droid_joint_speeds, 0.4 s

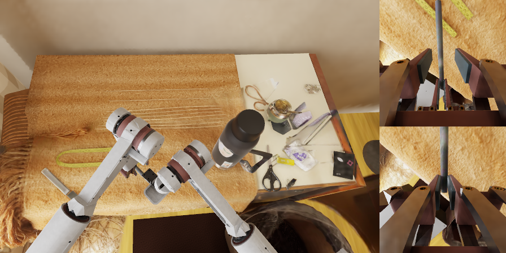R joints 159 -111 -123 -38 25 97 -3, 560 74 65, 11 9 -99, 67 -74 0, 10. L joints -138 -105 126 -60 -18 106 -81, 626 125 92, -1 0 -100, 66 -76 0, 37. Camera 448 50 779, 40 -11 -91, -8 -99 9

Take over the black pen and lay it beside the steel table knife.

[0.07, 0.02, 0.04, -0.05, 0.02, 0.11, -0.01, 1.00, 0.00, 0.00, 0.00, 0.00, 0.00, 0.00, 0.00, 0.51]
